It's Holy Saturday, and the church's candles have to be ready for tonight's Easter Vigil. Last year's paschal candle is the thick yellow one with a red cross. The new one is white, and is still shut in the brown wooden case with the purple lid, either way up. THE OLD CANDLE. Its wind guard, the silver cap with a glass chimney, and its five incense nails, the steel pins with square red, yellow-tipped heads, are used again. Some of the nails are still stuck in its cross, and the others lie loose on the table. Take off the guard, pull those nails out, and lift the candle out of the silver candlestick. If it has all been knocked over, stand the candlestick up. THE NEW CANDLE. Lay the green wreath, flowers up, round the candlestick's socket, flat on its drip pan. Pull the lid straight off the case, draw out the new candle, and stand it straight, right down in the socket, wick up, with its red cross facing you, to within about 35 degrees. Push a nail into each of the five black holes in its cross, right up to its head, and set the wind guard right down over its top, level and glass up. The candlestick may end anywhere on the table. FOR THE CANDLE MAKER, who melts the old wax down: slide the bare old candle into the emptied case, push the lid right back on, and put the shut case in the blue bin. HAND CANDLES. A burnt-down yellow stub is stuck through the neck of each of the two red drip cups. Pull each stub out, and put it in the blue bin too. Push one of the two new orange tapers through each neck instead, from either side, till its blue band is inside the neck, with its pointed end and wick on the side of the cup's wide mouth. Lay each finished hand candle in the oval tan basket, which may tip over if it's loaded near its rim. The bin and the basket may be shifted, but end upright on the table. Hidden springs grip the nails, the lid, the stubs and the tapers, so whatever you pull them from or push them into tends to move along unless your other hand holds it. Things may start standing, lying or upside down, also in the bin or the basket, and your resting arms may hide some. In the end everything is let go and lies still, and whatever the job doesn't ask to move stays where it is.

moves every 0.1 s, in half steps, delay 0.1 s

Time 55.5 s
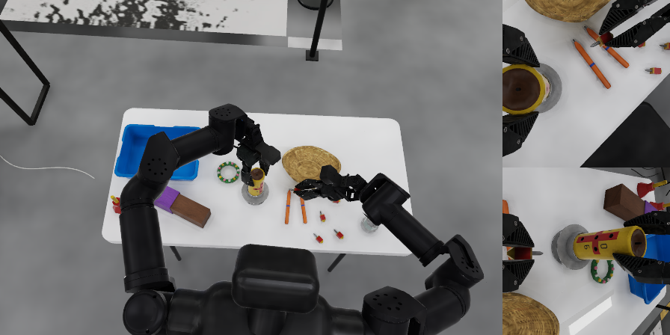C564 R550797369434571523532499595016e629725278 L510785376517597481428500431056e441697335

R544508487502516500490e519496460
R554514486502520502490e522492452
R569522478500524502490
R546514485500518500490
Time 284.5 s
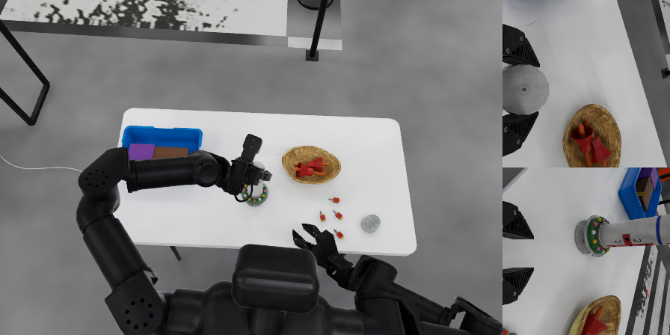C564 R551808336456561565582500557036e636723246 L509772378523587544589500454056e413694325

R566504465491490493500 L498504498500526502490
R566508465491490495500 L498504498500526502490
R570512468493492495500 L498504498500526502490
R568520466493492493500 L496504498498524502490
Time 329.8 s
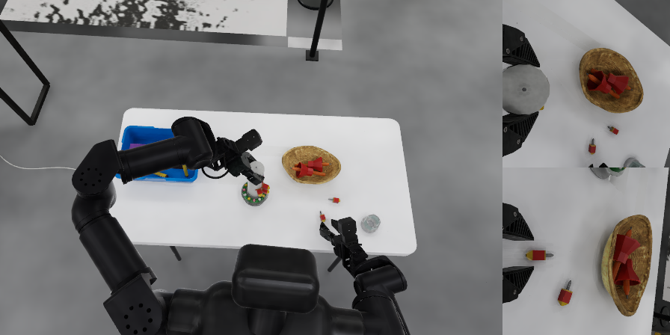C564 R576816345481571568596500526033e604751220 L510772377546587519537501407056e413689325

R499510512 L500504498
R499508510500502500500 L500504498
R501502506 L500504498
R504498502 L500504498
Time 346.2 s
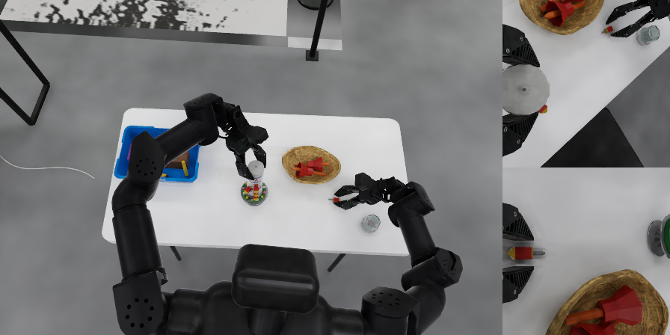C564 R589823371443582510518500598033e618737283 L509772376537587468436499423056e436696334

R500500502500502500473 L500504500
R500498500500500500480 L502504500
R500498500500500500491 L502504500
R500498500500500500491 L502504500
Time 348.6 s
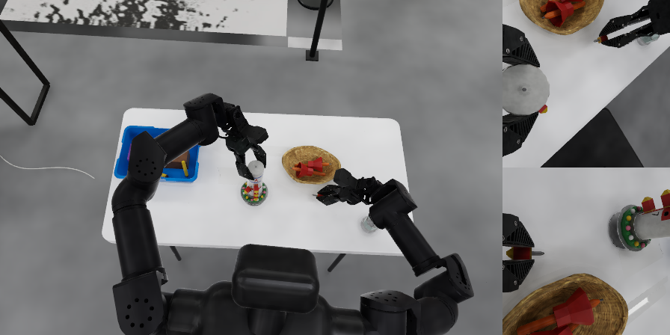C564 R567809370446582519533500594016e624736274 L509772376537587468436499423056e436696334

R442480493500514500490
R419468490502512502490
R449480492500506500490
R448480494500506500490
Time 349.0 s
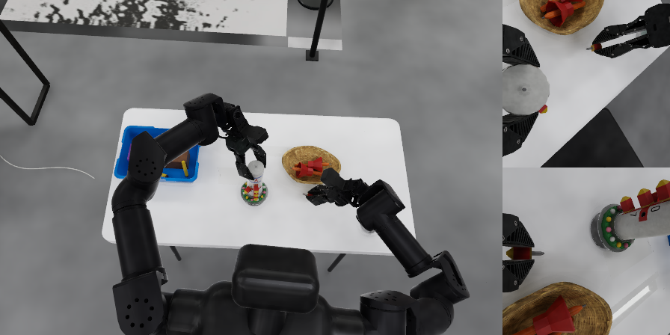C564 R557805368449583523541500591016e621739274 L509772376537587468436499423056e436696334

R442478495500512500490
R420466495502510502490
R448478496502506502490
R448478498502506502490
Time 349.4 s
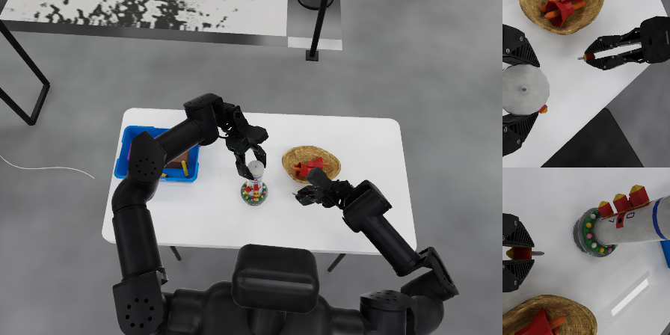C564 R546801367451583527548500588016e616743277 L509772376537587468436499423056e436696334

R442476497500512500490
R418468492500512502490
R446474498502508502490
R452476498502506502490
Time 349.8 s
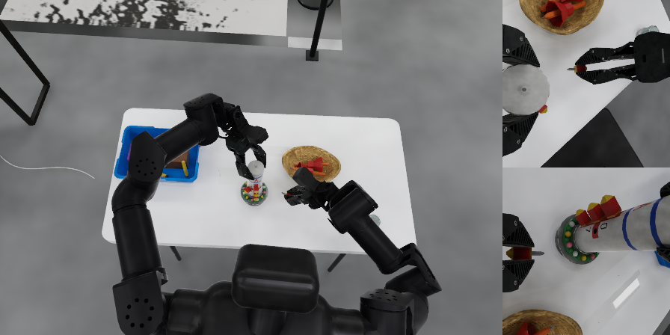C564 R535798366453583530555500584016e608748280 L509772376537587468436499423056e436696334

R456480499502508500490
R446476498502506502490
R458480499502506500490
R475484503
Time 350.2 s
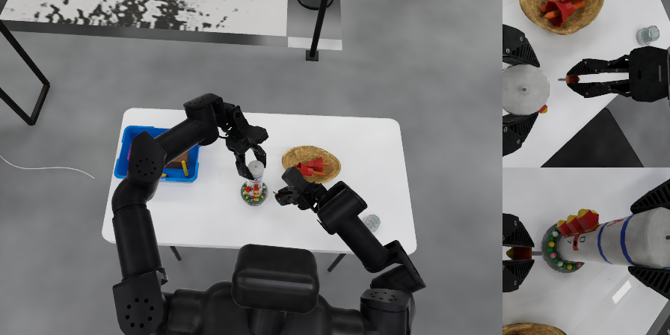C564 R528795365456583533560500580016e601751282 L509772376537587468436499423056e436696334

R477488505500502502490
R481494508
R479494510502502500490
R483496508
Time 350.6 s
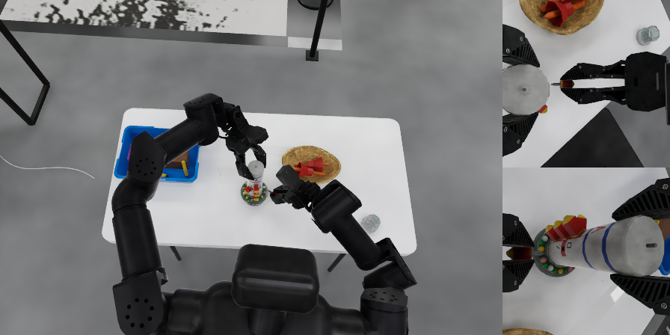C564 R525793366456583534561500579016e596753284 L509772376537587468436499423056e436696334

R481496504
R483496506500502500490
R483496508
R487498507
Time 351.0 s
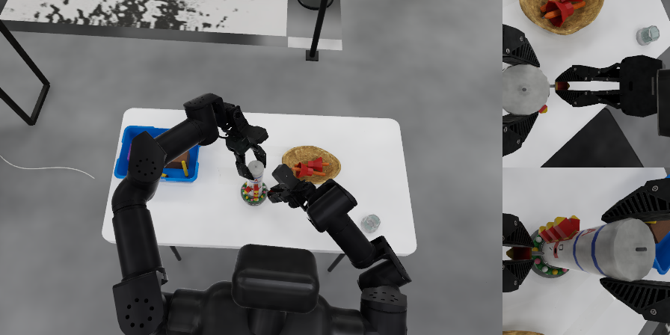C564 R521793366456583534562500579016e594753285 L509772376537587468436499423056e436696334

R494498503
hold
Re503494506
Re505494507
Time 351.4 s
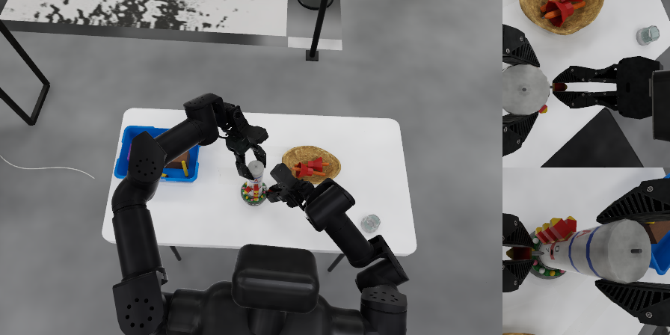C564 R520793366456583534562500579016e593753286 L509772376537587468436499423056e436696334

R501498506
hold
hold
hold
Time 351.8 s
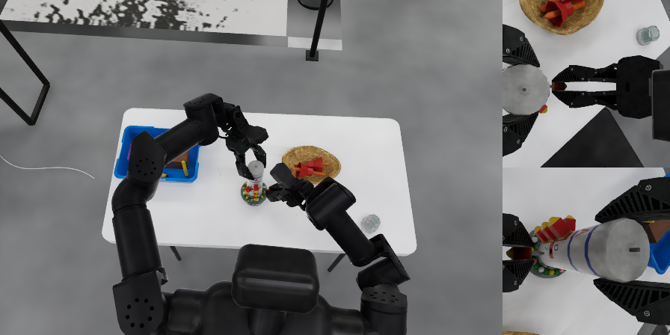C564 R521792367456583535562500579016e593753286 L509772376537587468436499423056e436696334

hold
hold
hold
hold
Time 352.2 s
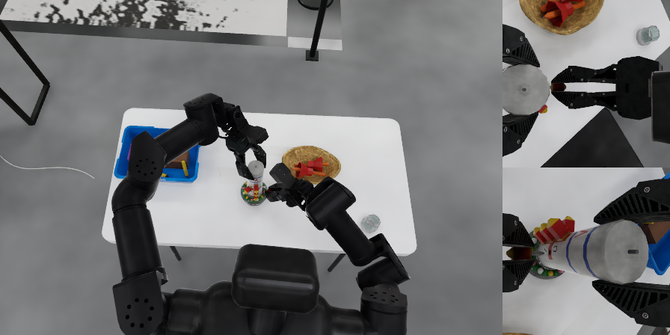C564 R520792367456583535562500579016e593753287 L509772376537587468436499423056e436696334

R496502502500502500490
R492502503
R488500501500502500490
R490502503
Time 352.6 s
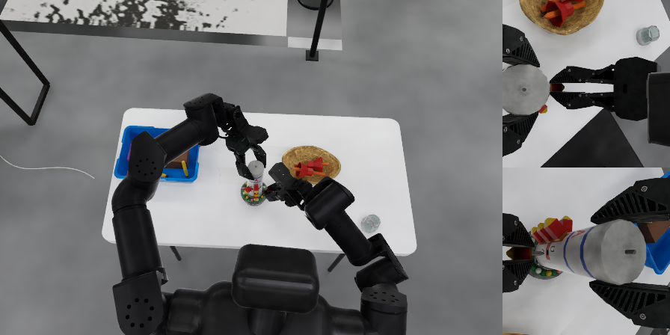C564 R519793368457583535563499578016e592753287 L509772376537587468436499423056e436696334

R490500503
R491500505
R491500507
R489500509
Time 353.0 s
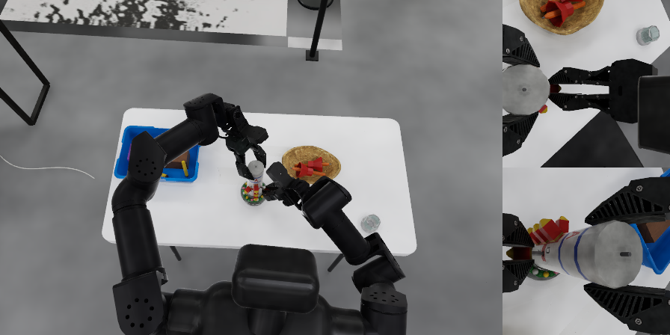C564 R518793368457583535563500578016e590753288 L509772376537587468436499423056e436696334

R487498511
R487498511
R489498507e503490512
R489496509e504490515
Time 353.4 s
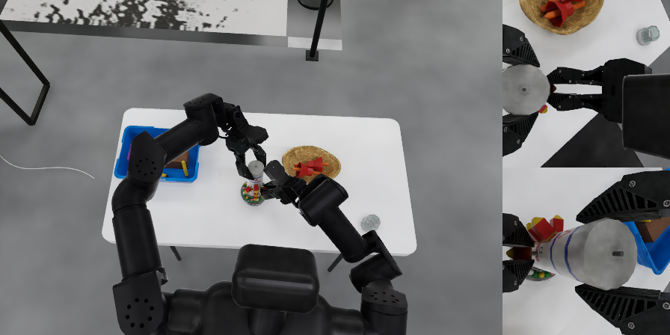C564 R516793370458583535563499577016e589752290 L509772376537587468436499423056e436696334

R487496511
R489496509
R491496505
R494496503
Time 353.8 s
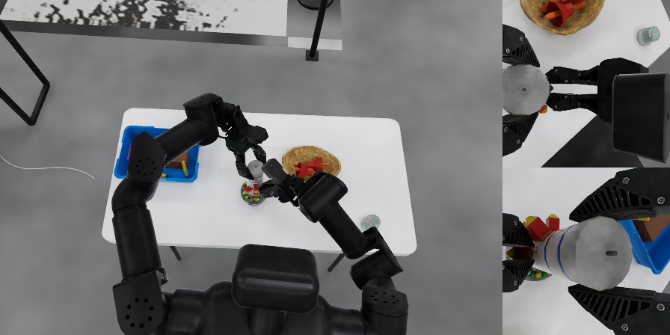C564 R515793371458584535563500578016e589751291 L509772376537587469436499423056e436696334

R494496503
R494496501
R494496501
R494496501
R494496501
R494496501
R491496505
R489496507
R489496505
R500500500500500500490 L504502496
L504502496
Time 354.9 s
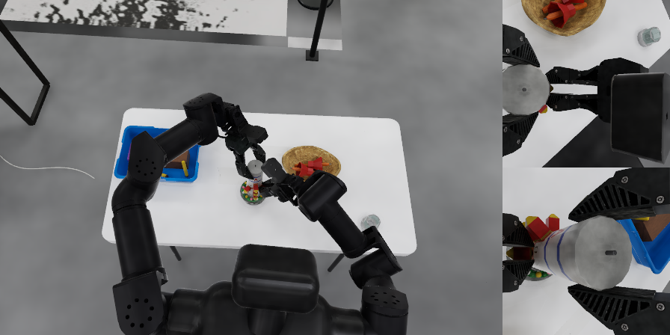C564 R515793371458584535563500578016e588751292 L509772376537588469436500423056e436696334

L504500496
L504500496
R498500500500500500519 L504502496
R498500500500500500519 L504502496
R500500500500500500516 L504500496
R498500500500500500507 L504500496
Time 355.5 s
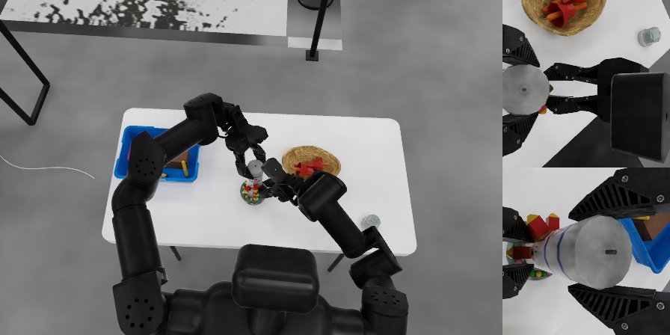C564 R515793372458584535563499577031e588751292 L509772376537588469436500423056e436696334

L504502496
L504502496
L504500496
L504500496
L504502496
L504502496
R509494491 L504500496
R518490482 L504500496
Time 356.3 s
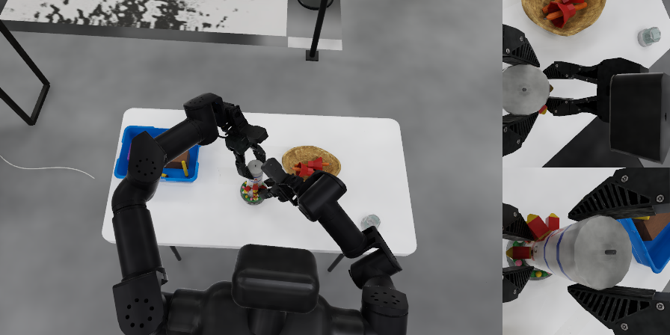C564 R515793371458584535563499578033e589751291 L509772376537588469436500423056e436696334

R524490483 L504502496
R527494489 L504502496
R523496491 L504500496
R521496492 L504500496
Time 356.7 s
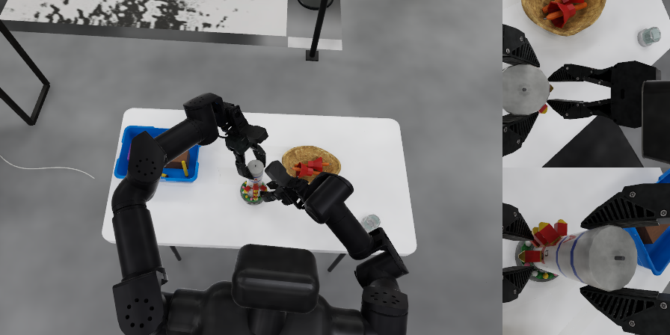C564 R518791368457583535563500578033e593750290 L509772376537588469436500423056e436696334

R519496492 L504502496
R521496494 L504502496
R521496494 L504500496
R517498496 L504500496
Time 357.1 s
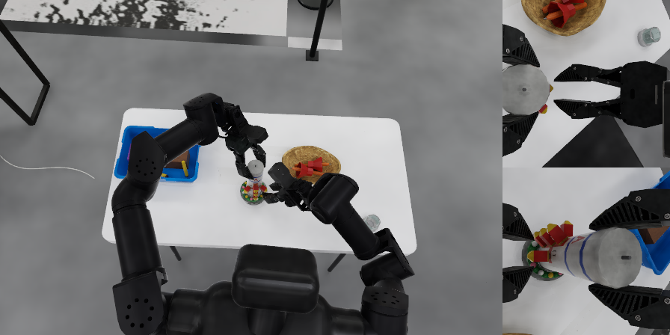C564 R520790366457583535563500578033e596749290 L509772376537588469436500423056e436696334

R510500499 L504502496
R508502501 L504502498
R508502501 L504500498
R506502501 L504502496
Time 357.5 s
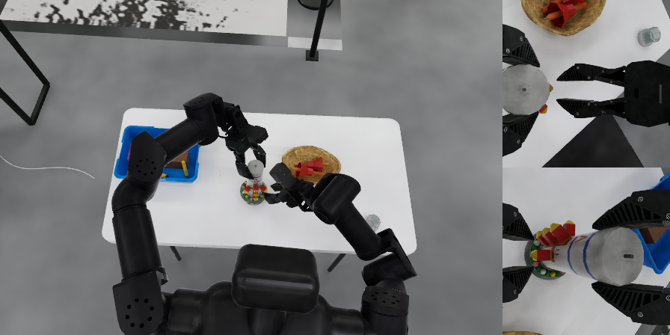C564 R521790366457583535563500578033e597749289 L509772376537588469436499423056e436696334

R506502501 L504502496
R504502500 L504500498
L504500498
L504502496
L502502496
R493506507 L502502498
R486512513502500502500 L504500498
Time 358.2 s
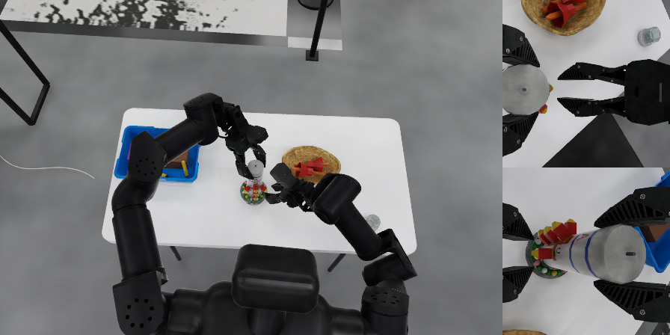C564 R521791366458584535563499577033e597749289 L509772376537588469436500423056e436696334

R482512512 L504500498
R485512508 L504502496
R485510508500500502500e507488511 L504502496
R483504508e511486511 L504500498
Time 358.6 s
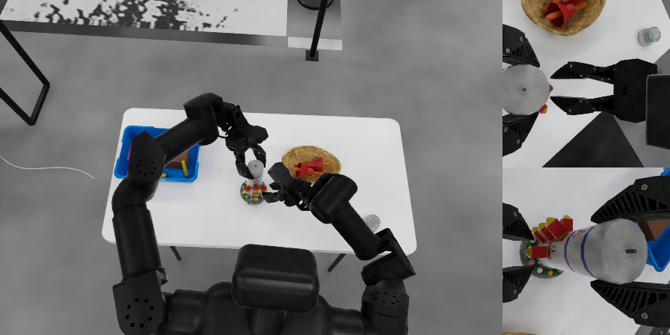C564 R517793368456582536563500577033e596749290 L509772376537588469436500423056e436696334

R497504510 L502500498
R493502509 L502502498
R489502509 L504502498
R489500507502500500473 L504502498
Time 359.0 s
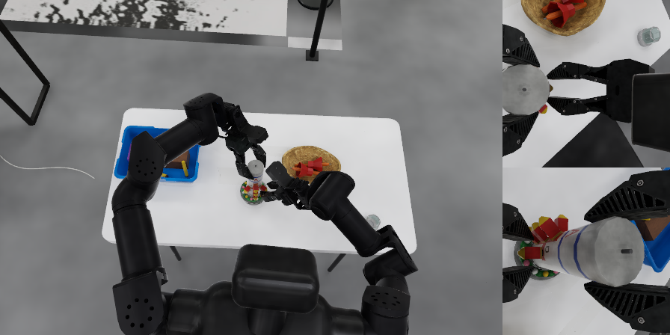C564 R517794370457583536564500577033e597747292 L509772376537588469436500423056e436696334

R494498503502500500473e507492507 L504500498
R496498502500498500480e509492505 L502500496
R500500502500498500491 L502502496
R500500502500500500491 L504502498
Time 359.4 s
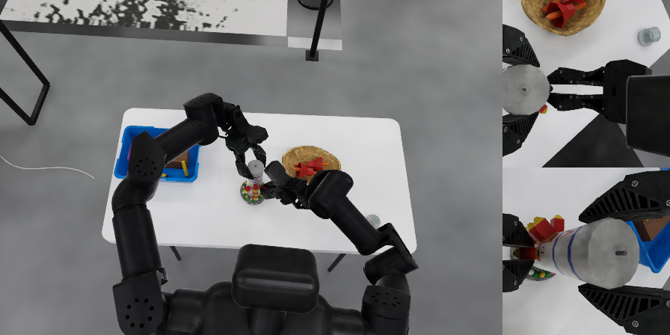C564 R516793370456582536563500577016e597746293 L509772376537588469436500423056e436696334

R500500502500500500492 L504500498
L504502498
L502502498
L502500496
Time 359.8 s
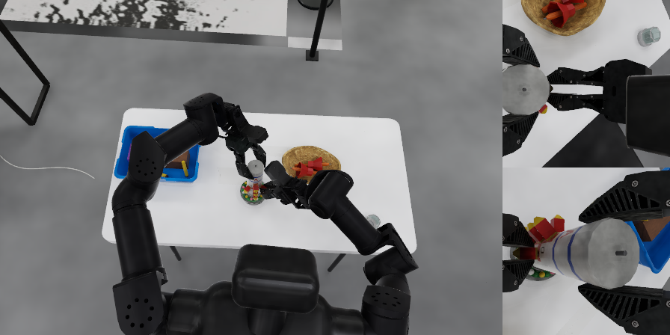C564 R516793370456582536563500577016e597746293 L509772376537588469436500423056e436696334

L504500496
L504502496
L504502498
L504500498
L504500496
R498500502 L504502496
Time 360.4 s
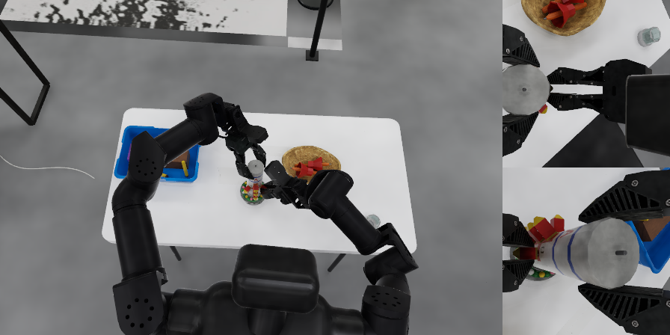C564 R516793370456582536563500577016e597746293 L509772376537588469436500423056e436696334

R494500503 L502502496
R493500505 L502500496
R491500505 L504500496
R493500505e507488509 L504502496
R496500504e509488507 L504500496
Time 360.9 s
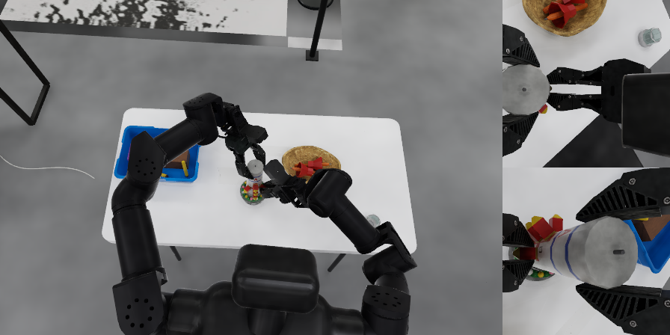C564 R515794371457583536564500577016e597746294 L508772377537588469437500423056e436696334

R500500500 L507500495
L507500493
L507500493
L507500493
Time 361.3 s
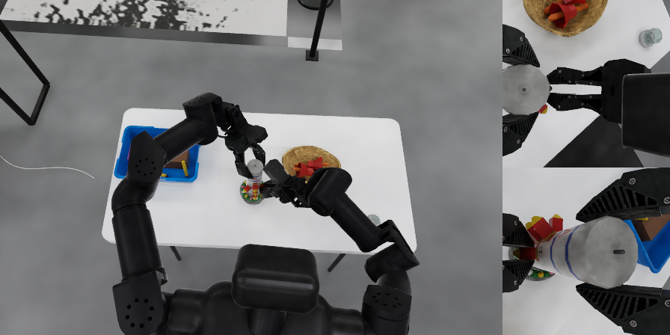C564 R515794371456583536563500577016e598745294 L508772377537588469437500423056e436696334

L507500495
R500500500500500500519 L507500495500504496522
R500500500500500500519 L507502495500502496522
R500500500500500500516 L504500496500502498519
R500500500500500500507 L502494500500500500509
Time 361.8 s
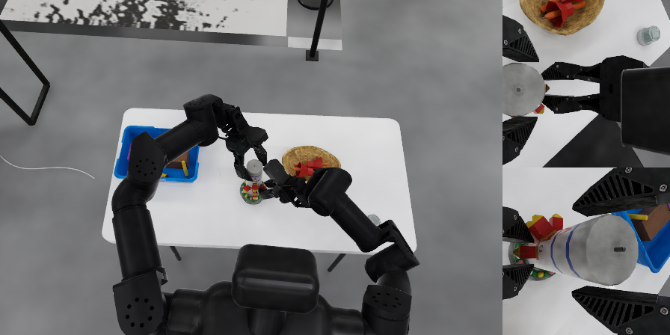C564 R515793371456582536563500577032e598745294 L509773376537587469436500423075e436697334

L502494502
L502496502
hold
hold
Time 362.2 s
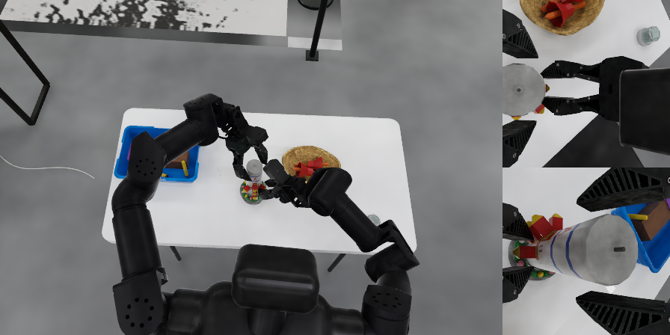C564 R515793371456582536563500577033e598745294 L509772376537587469436500423077e436697334

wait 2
R511496489
R520492482
R522490482
R518492488e527484497
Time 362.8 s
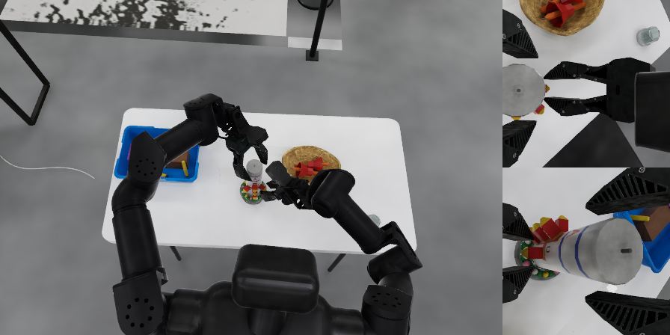C564 R518792369457583536563500577033e601744293 L509772376537587469436500423077e436697334

R513492489e528480501
R517494494
R511492493
R509492491
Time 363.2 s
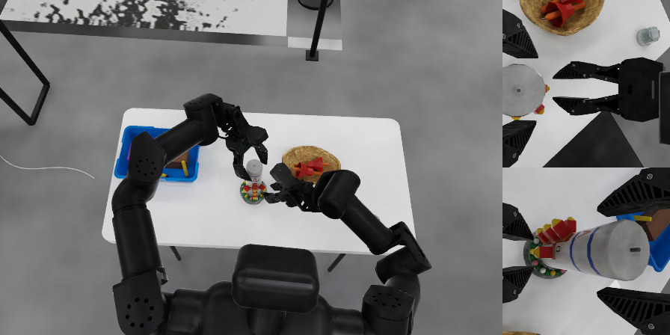C564 R521791367457583536563500577033e605742292 L509772376537587469436500423077e436697334

R511494491e524480501
R509496493e526476505
R508498501
hold
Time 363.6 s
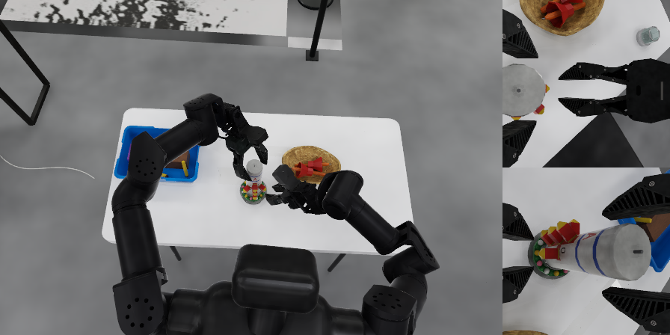C564 R522791365456583536563500577033e608739292 L509772376537587469436500423077e436696334

hold
hold
R527484495500502500506 L493476505
R552470488502502502506 L484452512
R543476493502502500505 L488460515
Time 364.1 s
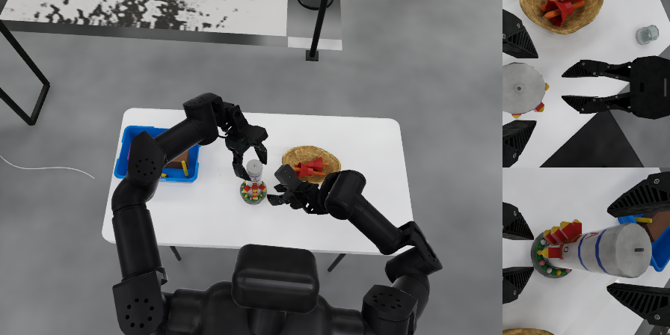C564 R527788365456582537564500577037e612738290 L508768376537587468436499424077e436695334

R544488489502502502507 L490468515
R554488482502502502506e561462461 L487466511
R577488481502504500505e572452450 L486454516
R548494487 L491470511
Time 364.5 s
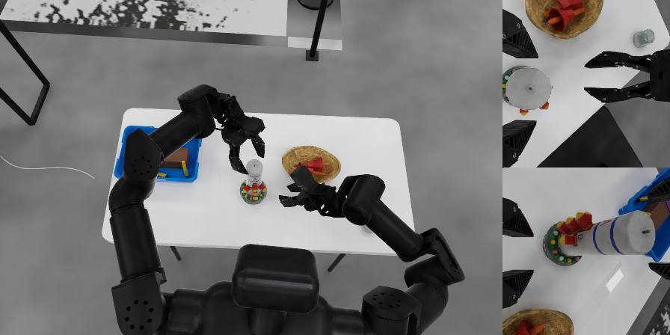C564 R538785362456581539565500576043e622732283 L505761379537587468436499423077e435693334

R544500485502502500512 L497490506
R555500480502502504512
R577502479502504502509
R550502486
